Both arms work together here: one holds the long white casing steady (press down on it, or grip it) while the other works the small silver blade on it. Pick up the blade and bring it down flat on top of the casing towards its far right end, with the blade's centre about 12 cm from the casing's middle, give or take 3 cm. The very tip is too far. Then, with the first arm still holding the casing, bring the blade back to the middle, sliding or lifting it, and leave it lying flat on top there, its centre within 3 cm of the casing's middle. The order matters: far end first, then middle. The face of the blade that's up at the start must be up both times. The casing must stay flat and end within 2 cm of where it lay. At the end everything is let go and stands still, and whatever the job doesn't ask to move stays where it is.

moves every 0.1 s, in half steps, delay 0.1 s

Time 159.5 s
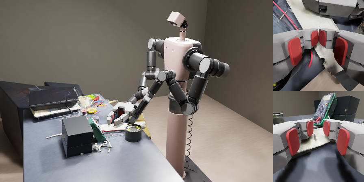C520 R460698645462506408408502539030e521661788 L489702644453586518537500593013e576657611

hold
hold
hold
hold
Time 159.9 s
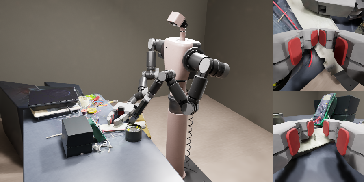C520 R460698645462506408408502539030e521660788 L489702644453586518537500593013e576657611

hold
hold
hold
R500500500500500500505
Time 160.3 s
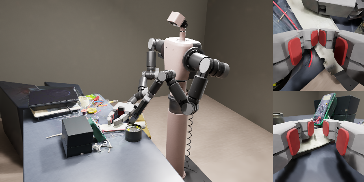C520 R460698645462506408408502539034e521660788 L489702644453586518537500593013e576657611

hold
hold
hold
hold
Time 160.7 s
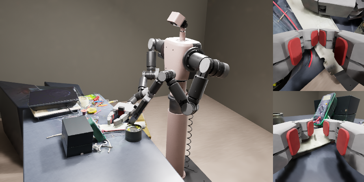C520 R460698645462506408408502539032e521660788 L489702644453586518537500593013e576657611

hold
hold
hold
hold
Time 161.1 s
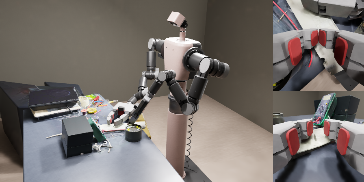C520 R460698645462506408408502539033e521660788 L489702644453586518537500593013e576657611

hold
hold
R500500500500500500505
hold
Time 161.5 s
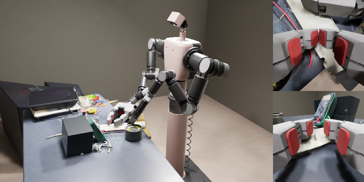C520 R460698645462506408408502539033e521660788 L489702644453586518537500593013e576657611

hold
R500500500500500500505
hold
hold
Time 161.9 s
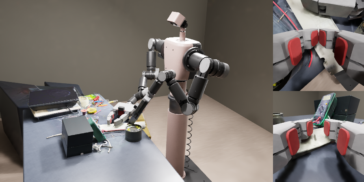C520 R460698645462506408408502539031e521660788 L489702644453586518537500593013e576657611

hold
hold
hold
hold
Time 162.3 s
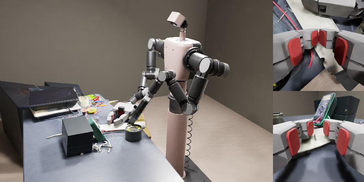C520 R460698645462506408408502539031e521660788 L489702644453586518537500593013e576657611

hold
hold
hold
hold
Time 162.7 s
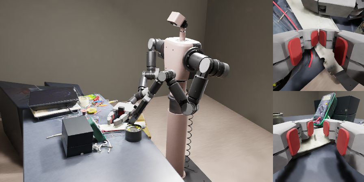C520 R460698645462506408408502539030e521660788 L489702644453586518537500593013e576657611

hold
hold
hold
hold
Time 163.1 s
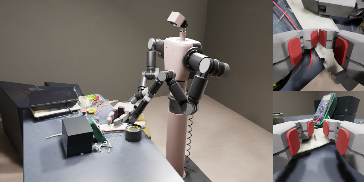C520 R460698645462506408408502539031e521660788 L489702644453586518537500593013e576657611

hold
hold
hold
hold
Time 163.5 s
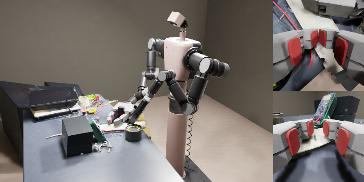C520 R460698645462506408408502539032e521660788 L489702644453586518537500593013e576657611

hold
hold
hold
hold
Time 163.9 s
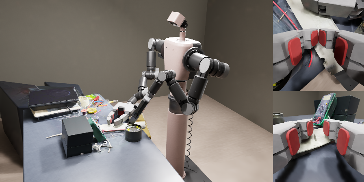C520 R460698645462506408408502539033e521660788 L489702644453586518537500593013e576657611

hold
hold
R500500500500500500505
hold
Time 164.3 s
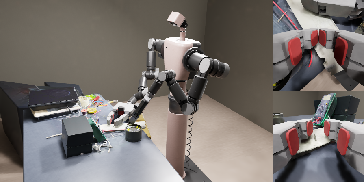C520 R460698645462506408408502539034e521660788 L489702644453586518537500593013e576657611

hold
hold
hold
hold
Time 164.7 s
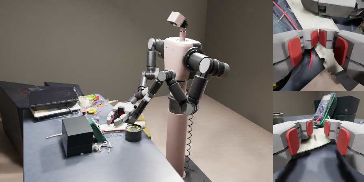C520 R460698645462506408408502539032e521660788 L489702644453586518537500593013e576657611

hold
hold
hold
hold
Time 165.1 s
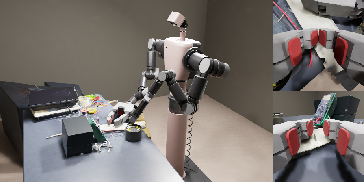C520 R460698645462506408408502539028e521660788 L489702644453586518537500593013e576657611

R500500500500500500505
hold
hold
hold
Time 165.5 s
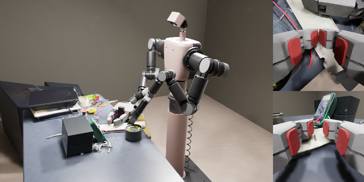C520 R460698645462506408408502539030e521660788 L489702644453586518537500593013e576657611

hold
hold
hold
R500500500500500500505
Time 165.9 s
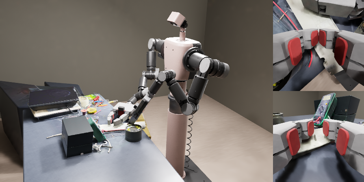C520 R460698645462506408408502539031e521660788 L489702644453586518537500593013e576657611

hold
hold
hold
R500500500500500500505
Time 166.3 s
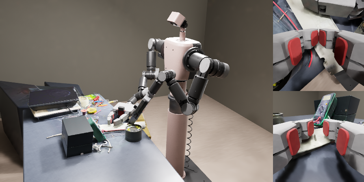C520 R460698645462506408408502539031e521660788 L489702644453586518537500593013e576657611

hold
R506502502500498500500
R512502502500496500500
R511504504500494500500
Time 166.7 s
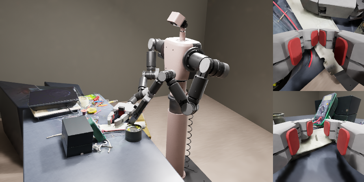C520 R461698645462506408407503538034e521660788 L489702644453586518537500593013e576657611

R511506504498494499500
R508510503
R502512501
R500510500
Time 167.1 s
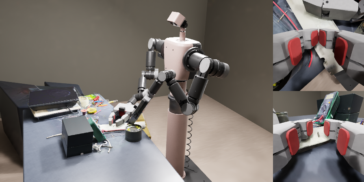C520 R462700646465505406406504535032e519660788 L489702644453586518537500593013e576657611

R501508498
R501506498
R500506500
R500504500
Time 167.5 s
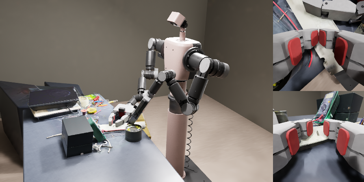C520 R462700646465504406406503535032e518658786 L489702644453586518537500593013e576657611

hold
hold
hold
R500504500
hold
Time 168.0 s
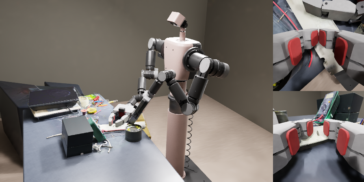C520 R462700646465504406406503535032e518657785 L489702644453586518537500593013e576657611

R502504501502500501488
R502502501500500500488
R499502502500500500492
R500500500502498501495
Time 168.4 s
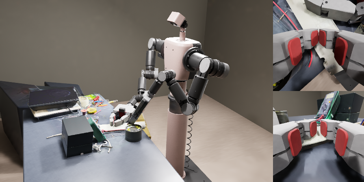C520 R462700645465504406406503535014e518657785 L489702644453586518537500593013e576657611

hold
Re506498494
Re507498492
Re503498492
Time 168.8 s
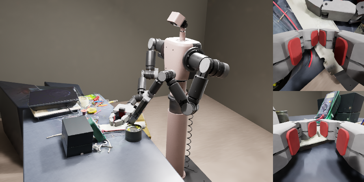C520 R462700645466505406406503534012e518658785 L489702644453586518537500593013e576657611

Re500496494
Re500496494
Re500496494
Re500496494
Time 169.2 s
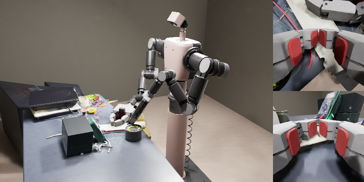C520 R463700645466505406406503534012e518658785 L489702644453586518537500593013e576657611

R500502500e503496492
R502502501e503498492
R508502501
R513502500
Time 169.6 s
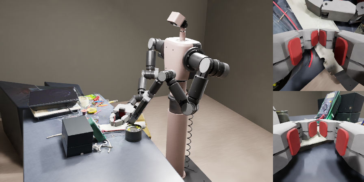C520 R463700645466505406406503534012e519658785 L489702644453586518537500593013e576657611

R513500500
R513500500
R512502502
R510502502
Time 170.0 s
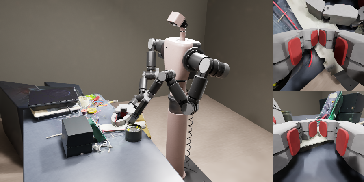C520 R466700645466504406406503534012e521660787 L489702644453586518537500593013e576657611

R508502501
R510502502
R508502501
R506502500
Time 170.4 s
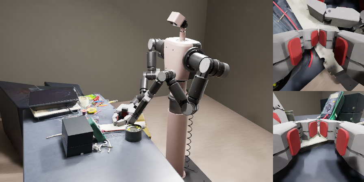C520 R468700646466504406406503534012e523662788 L489702644453586518537500593013e576657611

R506502500
R506502500
R506502502
R506502502
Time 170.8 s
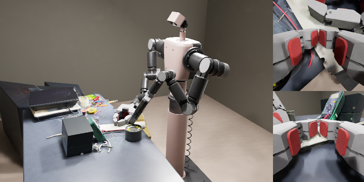C520 R468700646466504406406503535012e524662789 L489702644453586518537500593013e576657611

R504502501
R504500501
R504502501
R504502501
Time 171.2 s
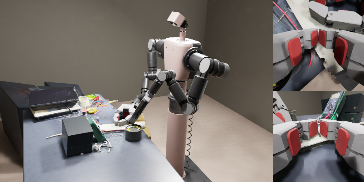C520 R470700646466504406406503534012e525663790 L489702644453586518537500593013e576657611

R504502499
R504502499
R504500501
R504500501
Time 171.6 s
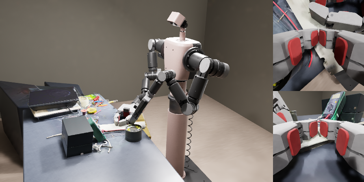C520 R470700646466504406406503535012e526663790 L489702644453586518537500593013e576657611

R504502501
R504502501
hold
Re492498499
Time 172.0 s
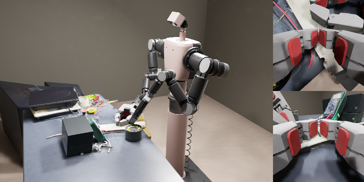C520 R471700646466504406406503534012e527664790 L489702644453586518537500593013e576657611

Re492498499
hold
hold
R500500500
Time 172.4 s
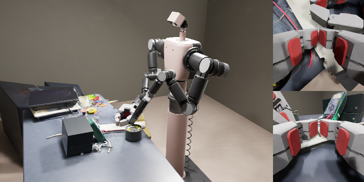C520 R471700646466504406406503534012e526664791 L489702644453586518537500593013e576657611

hold
hold
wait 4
R500500500500500500508
R500498500500500500508
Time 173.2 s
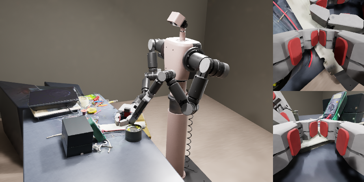C520 R472700646466505406406503534013e526664791 L489702644453586518537500593013e576657611

R499496502500500500506
R499494502
R497490501
R497484501
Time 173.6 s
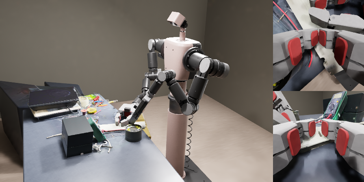C520 R472700646466505406406503534022e527665792 L489702644453586518537500593013e576657611

R488474509
R480464514
R464462528500500500512
R452462538500500500512
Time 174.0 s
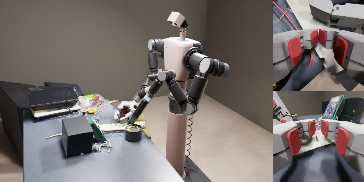C520 R469696648467506406406504534026e528666796 L489702644453586518537500593013e576657611

R445468542499502502534
R441472545499502502531
R450480539500500500540
R454484534500500500540
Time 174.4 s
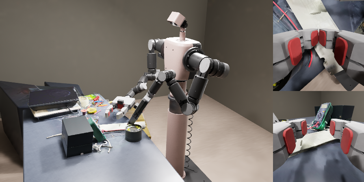C520 R458689657466506406406503534073e524667804 L489702644453586518537500593013e576657611

R468490523500500500522
R480494514501500503506e472492518
R492498505
R497496501
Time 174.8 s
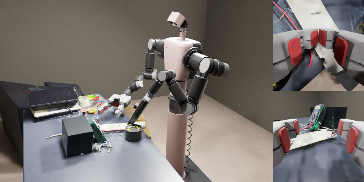C520 R452688661466506406406503534105e517666808 L489702644453586518537500593013e576657611

hold
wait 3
L502492501
L502486501
L500468494500500500530
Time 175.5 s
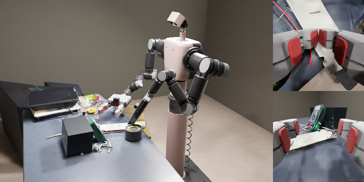C520 R452688661466506406406503534105e517665808 L490702644454587518537500593013e575657611

L502454488500500500530
L506446477499500502540
L511444464500500500540
L512452455500500500540
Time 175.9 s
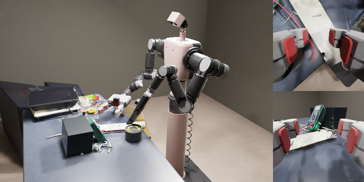C520 R452688661466506406406503534105e517665808 L492693641455587519538500593069e571653610

L513462454499500502527
L510478465500500500511
L506486477e497498503
L502494490e497502509
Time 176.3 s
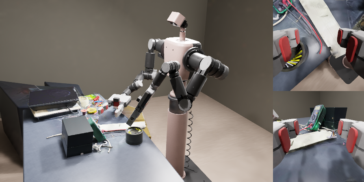C520 R452688661466506406406503534105e517665808 L494686633454587519537500593104e569649606

hold
hold
hold
L501494496500502500500
L503486492500504500500
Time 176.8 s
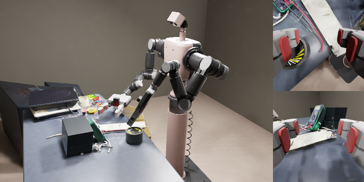C520 R452688661466506406406503534105e517665808 L495685632455587519538500593104e569648606

L503480474496514499479
L505476457493524495479
L507474434488534491474
L510476421487544489468
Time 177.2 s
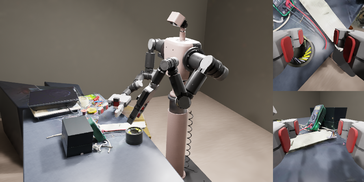C520 R452688661466506406406503534105e517665808 L496681626460589522551502586063e567641600

L509478410485552488488
L510482408483558488478
L510488408482556485511
L509492410483554488500
